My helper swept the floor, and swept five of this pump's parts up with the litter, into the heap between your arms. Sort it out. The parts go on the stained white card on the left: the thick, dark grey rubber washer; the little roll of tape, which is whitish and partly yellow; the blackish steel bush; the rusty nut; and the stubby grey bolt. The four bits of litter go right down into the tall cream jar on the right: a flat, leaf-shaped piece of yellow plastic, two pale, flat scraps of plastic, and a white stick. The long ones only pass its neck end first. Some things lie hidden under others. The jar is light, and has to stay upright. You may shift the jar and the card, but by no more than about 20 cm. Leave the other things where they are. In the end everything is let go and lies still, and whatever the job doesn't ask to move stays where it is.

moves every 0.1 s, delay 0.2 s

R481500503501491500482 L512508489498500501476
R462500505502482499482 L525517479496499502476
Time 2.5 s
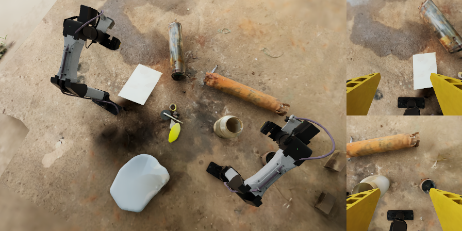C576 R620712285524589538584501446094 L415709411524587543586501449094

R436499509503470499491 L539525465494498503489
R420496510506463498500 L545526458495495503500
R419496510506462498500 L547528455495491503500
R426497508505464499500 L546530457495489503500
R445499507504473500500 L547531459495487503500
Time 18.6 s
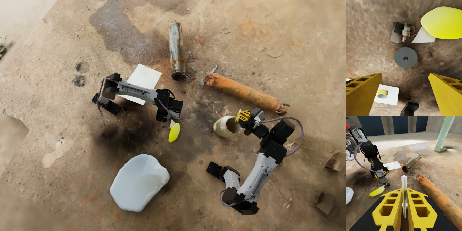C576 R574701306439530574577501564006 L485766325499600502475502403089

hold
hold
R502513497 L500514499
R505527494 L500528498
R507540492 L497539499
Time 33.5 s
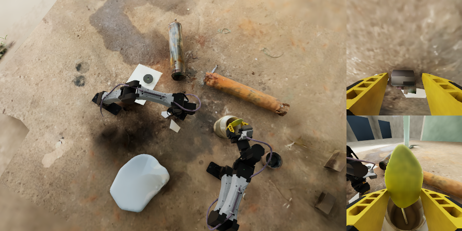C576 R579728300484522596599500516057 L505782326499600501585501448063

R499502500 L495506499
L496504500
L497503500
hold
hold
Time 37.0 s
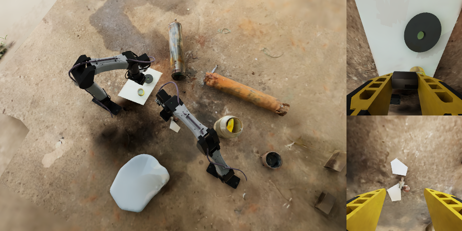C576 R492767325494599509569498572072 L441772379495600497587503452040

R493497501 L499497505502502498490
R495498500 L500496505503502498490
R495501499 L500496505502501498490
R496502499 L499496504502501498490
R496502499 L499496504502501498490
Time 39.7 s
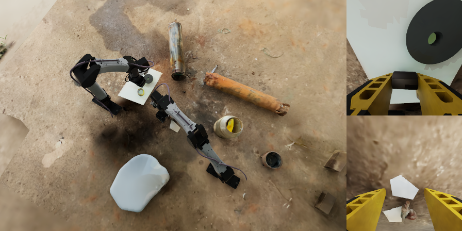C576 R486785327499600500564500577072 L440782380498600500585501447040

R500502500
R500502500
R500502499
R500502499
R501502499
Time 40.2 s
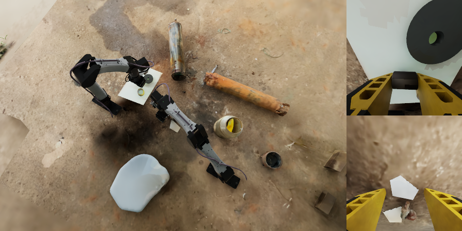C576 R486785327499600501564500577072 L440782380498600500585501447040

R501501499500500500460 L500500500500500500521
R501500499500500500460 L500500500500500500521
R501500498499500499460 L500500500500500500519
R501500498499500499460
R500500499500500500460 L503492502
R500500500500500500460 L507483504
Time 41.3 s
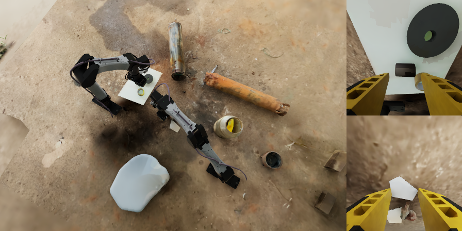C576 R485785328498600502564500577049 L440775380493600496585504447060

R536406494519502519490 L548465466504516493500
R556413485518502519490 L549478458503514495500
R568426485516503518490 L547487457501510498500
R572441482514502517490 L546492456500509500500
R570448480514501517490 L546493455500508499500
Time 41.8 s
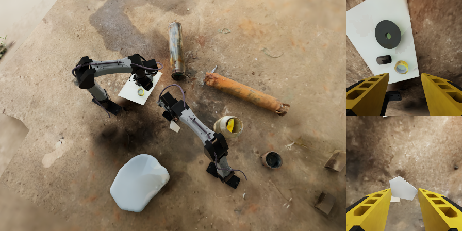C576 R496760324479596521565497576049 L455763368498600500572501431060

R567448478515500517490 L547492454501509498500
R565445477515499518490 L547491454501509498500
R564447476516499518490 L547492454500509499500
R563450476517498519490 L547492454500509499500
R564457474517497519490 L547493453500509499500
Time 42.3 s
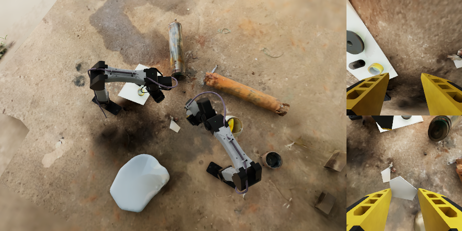C576 R527740316462584539570498572049 L474763349497600500561502420060

R563461473518496519490 L546493452500510498500
R562469470518494519490 L544498453500510498500
R560474468519492519490 L543502454500510498500
R552479471521491517490 L536506461500509499500
R544480476524490515490 L531508466500508499500
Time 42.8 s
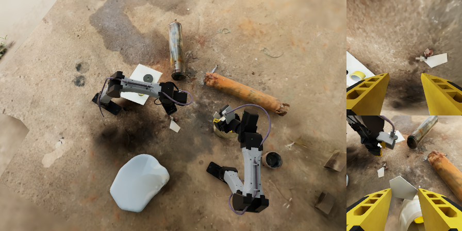C576 R560727308450566556577503564049 L493763330497600501549502413060

R530483484523489511490 L522506475500507499500
R524482492523491506490 L517504480500506498500
R513478499522493499490 L509500486500504498500
R506477502520495496490 L504497490500503499500
R501480502514497496490 L501496492500503499500
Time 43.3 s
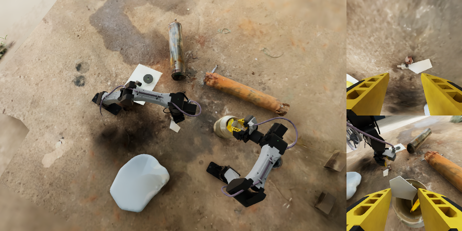C576 R578727299436547560573513567049 L503767320497600501543502410060

R501484501510499498490 L501497493500503499500
R501486501507501499490 L501497493500503499500
R502487500506501500490 L500497493
R501489499504501500490 L501497494
R500491500504501499490 L500499496
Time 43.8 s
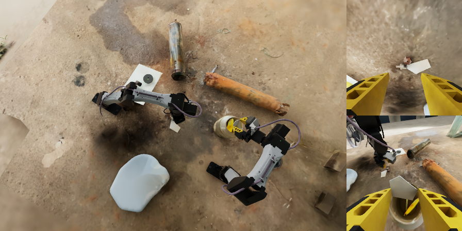C576 R579724299434542563570504571049 L504767319498600501542502409060

R499495499
R499497499
hold
hold
hold
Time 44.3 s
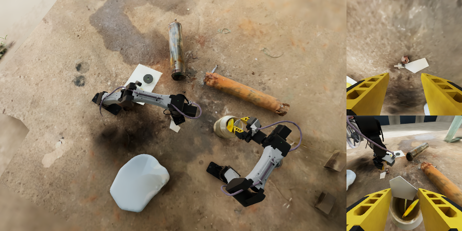C576 R579721299435539565571500571049 L504766318499600501540501408060

R500513500 L498514500500501500486
R500524500 L496528500500502500486
R498530498497500501490 L492535500501503502493
R497529496496500503490 L492526500500503501500
R498520497496500502490 L497515499
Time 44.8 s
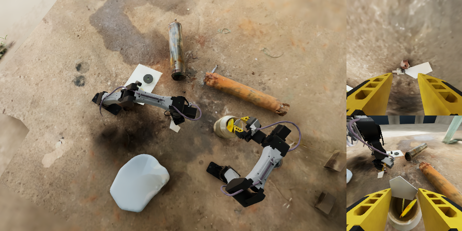C576 R579724300436539566571497570049 L503775318497600501539502408047

R498515497496500502490 L497511500
R498511497497500501490 L500506500
R498511497497500502490 L501504499
R498511497497500502490 L501502499
R498511497497500502490
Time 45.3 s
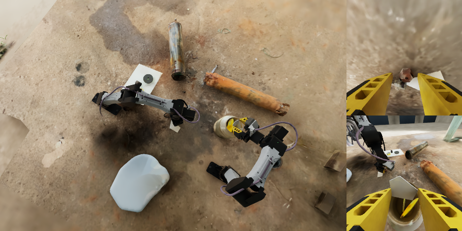C576 R579727300436539566571498570049 L503784318497600501537503407047

R499508498
R499505499 L499501500
R500504500 L498502500
R500503500 L498501500
hold
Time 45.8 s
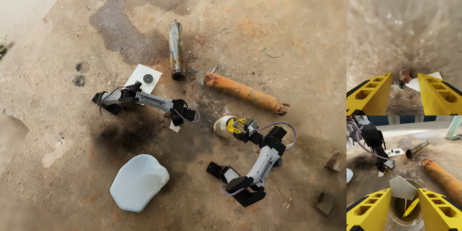C576 R579730299435539565571501570049 L503784318498600501537502407047

L500498500
L500498500
L500498500
L500498500
L501497500
L501497499
L501497499
R500500500500500499522 L501497500500500499460
R500500500500500500522 L501497499500500499460
R500500500500500500519 L500498500500500499476
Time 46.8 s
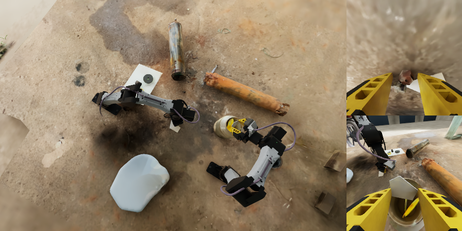C576 R579730299435540565571501570050 L503785318497600501537502407036

L500498500500500499475
L500498500500500500475
L500498500
R499484500 L501498500
R499469500 L501498500
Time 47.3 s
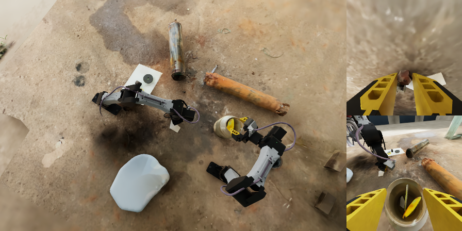C576 R579730299435540565571501570070 L503785318497600501537502407026

R481461504496499493500 L506486499
R463461509494498487500 L511474498
R443478507487500483500 L506456502
R438492505482504482500 L496452507500500498490
R441511505477509481500 L467466523
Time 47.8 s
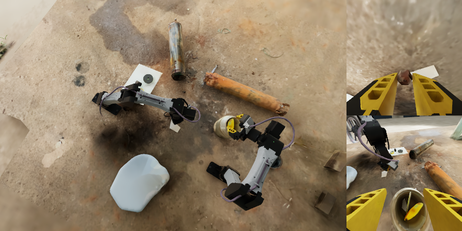C576 R569722301434547559566497575070 L504777317498600501537502407026

R448522509476512479500 L452467535500500496490
R456531512479513477500 L436474546500500496490
R460536515483513475500 L432487552
R463540515486512475500 L430499552
R463539516489510476500 L428505550
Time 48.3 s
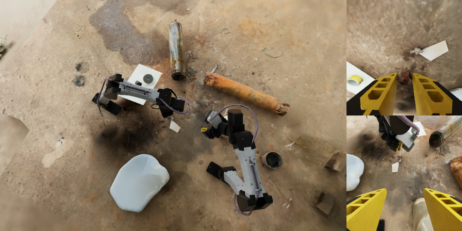C576 R536733300450580532559505580070 L482764329499600501537501407026

R462539516490508477500 L429504549
R460539516491506478500 L430502549
R457537514491505479500 L430502548
R454535514491504480500 L430504548500503500490
R454527514493503483500 L438514542500504501490
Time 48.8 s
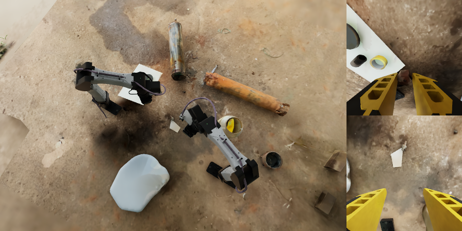C576 R519753302477596513561505579070 L454764348498600500539501408026

R455521514494502486500 L444523536500505502490
R464510513497502490500 L463529522500506502490
R471504513500502494500 L479530512500506502490
R483498510502502497500 L491520505500505502490
R490495509504501499500 L493511503499503503490
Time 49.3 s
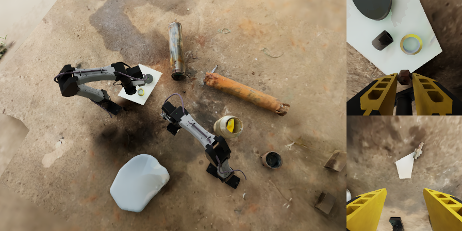C576 R502768304499600495562504578070 L432770363500600501540501408026

R495493506504500499500 L496506503
R496493506504500499500 L496505503
R496494505503499500500 L497505502
R495494505503499500500 L497505502
R496496504 L497505501
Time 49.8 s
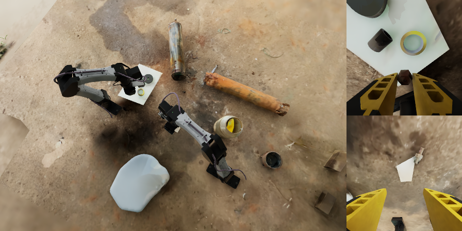C576 R500768305501600496564503577070 L431773363500600501535501406026

R498498502 L497504501
L498503500
hold
hold
hold
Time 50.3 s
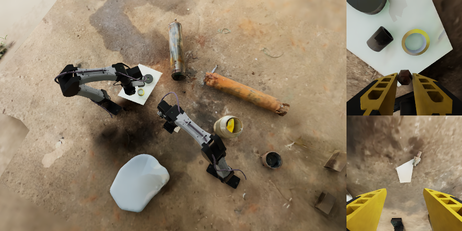C576 R499767306501600498563501578070 L430774364498600500536501407026

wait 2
R501515499500499500500 L500509500
R503530498500497500500 L500518500
R506543494499496499500 L498522499
R510546491497494497500 L497520499
R508538492497495497500 L498515499
R508532493497496497500 L498511499
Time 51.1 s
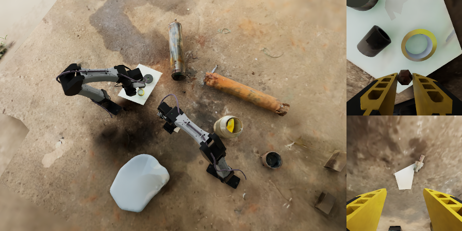C576 R498776307499600500562501579070 L430781364498600500536501407026

R506525495498498498500 L499506499
R504520497498498498500 L499502500
R505515496498498498500
R505511496498498498500
R505507496
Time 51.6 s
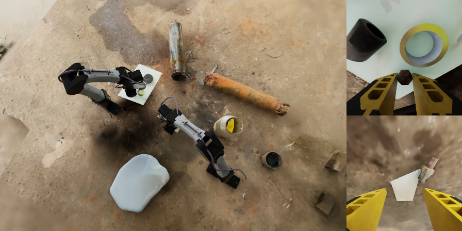C576 R498784306500600499560501580070 L430784364498600500536501407026

R505507496
R505507496
R505507496
R505506496
R503504498
R503504498
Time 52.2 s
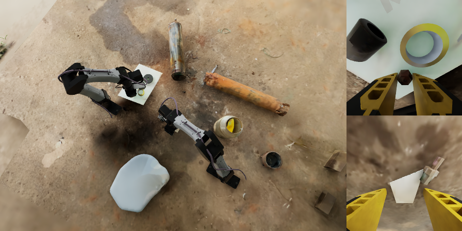C576 R499785306501600498559501581070 L430784364498600500536501407026

R503504498
R503504498
R503504498
R503504498
R503504498
R503504498
R503504498
R503504498
R503502498499501499460 L500500500500500500535
R503501498499501499460 L500500500500500500535
R501500496498501500460 L504492501500500500526
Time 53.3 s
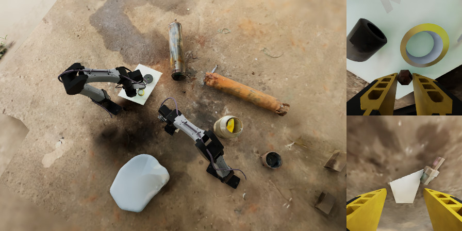C576 R499785306502600499559500581059 L430784364498600500536501407030

R501500496498501500460 L507484503
R501500497498501501460 L510473504501504499500
R501500496498501501460 L514464506502508496500
R497490493 L519455501502517495500
R494480489 L524447497502525495500
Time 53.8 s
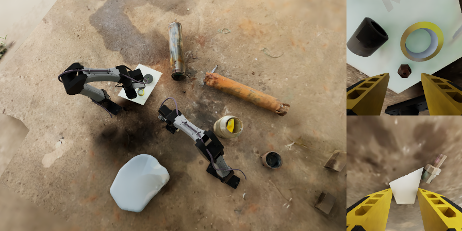C576 R500785307502600500558499581046 L429780363495600499535501406059

R496457491 L538453487502531494500
R497435495 L548463478502533494500
R506417505512504514490 L552478470501532497500
R516406510522506523490 L551489467500529499500
R537408505525507526490 L551493466500527500500
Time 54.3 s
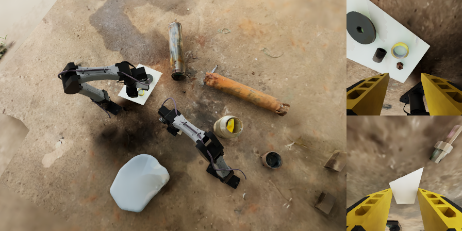C576 R503779301509599493558500582046 L440764358499600501502501400059

R552420502524508526490 L551493465500526499500
R558433498522507524490 L552493465500526499500
R558437496521506523490 L552494464500526499500
R557437495522504524490 L552494464500526499500
R556438494523503524490 L551494463500527499500
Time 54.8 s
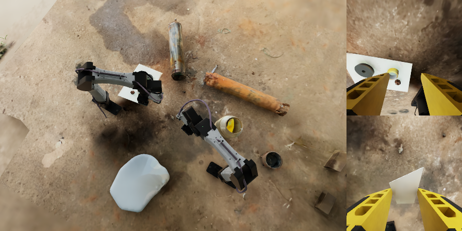C576 R521747303479594527568494573046 L460762344498600501466501406059

R558444492524502525490 L551495463499527499500
R559450490525501525490 L551497462499528499500
R560460487526499525490 L549502463499528499500
R558465485527496525490 L546506464499527499500
R548472485527493524490 L539508469499524499500
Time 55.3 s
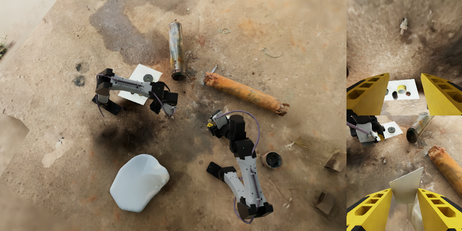C576 R553728303463571560582495557046 L481762330499600502437500423059

R539474487528490522490 L533510473499521499500
R523476489525488517490 L524508478499517500500
R513477491522488512490 L518507481500513500500
R500479494518490507490 L510504486500509500500
R495479497515492503490 L506501489499506499500
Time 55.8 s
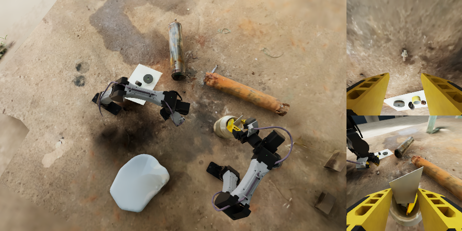C576 R580724299453543577587505550046 L495766321499600501419500441059

R493482497510494501490 L503499492499504500500
R495486498507496501490 L503499492
R497487498506498501490 L503499492
R497487499505499501490 L503501493
R498489499504499500490 L501502494
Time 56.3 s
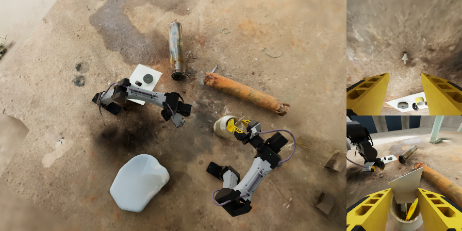C576 R580722298446533578583503556046 L496766320500600501416500446059

R498492499 L500501495
R499494499 L500500497
R500495499
R500496500
R501497501
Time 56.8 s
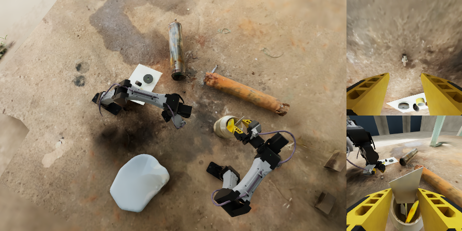C576 R579720298445529578582502557046 L496766319499600501415500447059

R501497501
R501498501
hold
hold
hold
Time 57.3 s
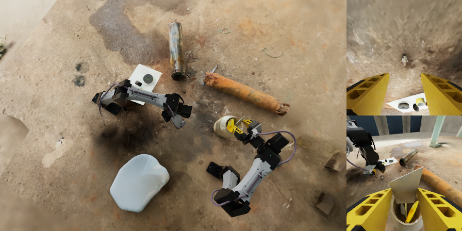C576 R579719298445529578582501557046 L496766319500600501415500447059

R500512500 L498514501500499500483
R500523500 L496528503500498500483
R499531499 L492538504500497501492
R498536497496500504490 L490537505500497502500
R498531497496500503490 L493527504500497501500
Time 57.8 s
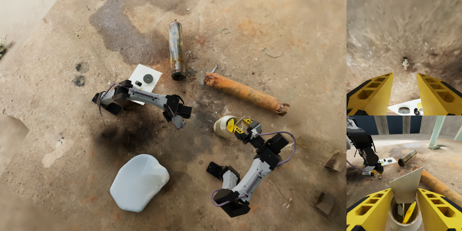C576 R580721298446528579582497557046 L496774319500600501415500447043

R498526497497500503490 L494521503500497501500
R498520498497500502490 L497517502
R498516498497500502490 L498516502500497501500
R498513498497500502490 L498513502500497502500
R498513498497500502490 L496511503500498502500
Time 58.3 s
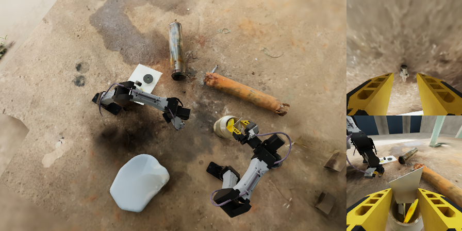C576 R579726298446529579582498557046 L497782319501600501416501447043

R498513498497500502490 L495508503
R498513498497500502490 L496506503
R499511498 L496506502
R500507499 L495505502
R500504500 L496504502
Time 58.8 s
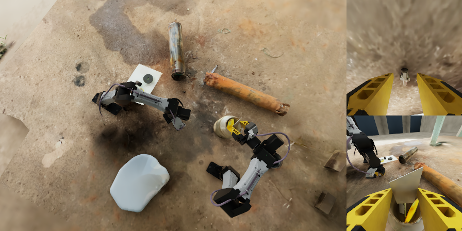C576 R579728298445529579582501557046 L497783319500600501416501446043

R500503500 L497502501
R501502500
hold
hold
hold
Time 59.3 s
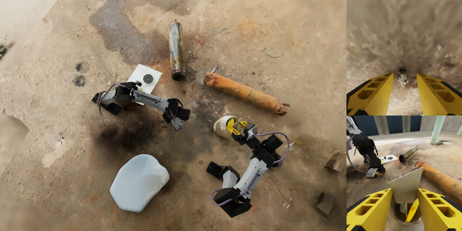C576 R579730298445529578582501557046 L495785319499600502416500446043

hold
R500500500500500501530 L499499500500500500460
R500500500500500501530 L500499500500500500460
R500500500500500501525 L499499500500500501482
L499499500500500501483
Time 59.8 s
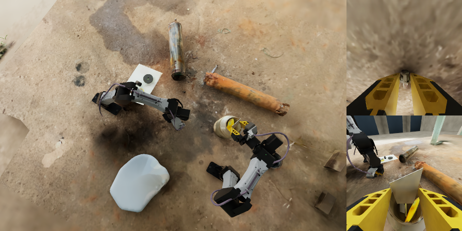C576 R579730298445530578582501557063 L496785319500600502416501445018

L499499500500500500483
hold
hold
R500481499
R500462498
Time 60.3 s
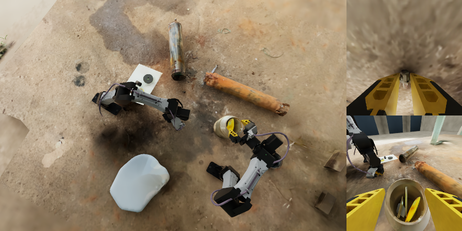C576 R579730298445530578582501557076 L496785319500600502416501445018

R503452498492504492500 L504488499
R506453498485507484500 L508478498
R509468496474511477500 L509457502
R511481495467514474500 L511443505499500495490
R515490494465516474500 L493450526499499495490
